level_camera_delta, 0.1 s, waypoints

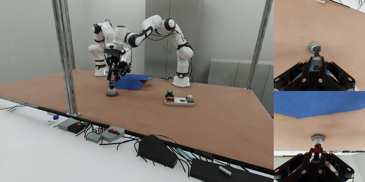R -182 360 1435, -27 67 -69, 93 0 -37, 37. L -204 260 1332, -24 97 7, -91 -25 33, 41. Camera 487, 0 32 95, 100 0 0

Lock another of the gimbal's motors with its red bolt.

R501500498501501500464 L488498502490501472460
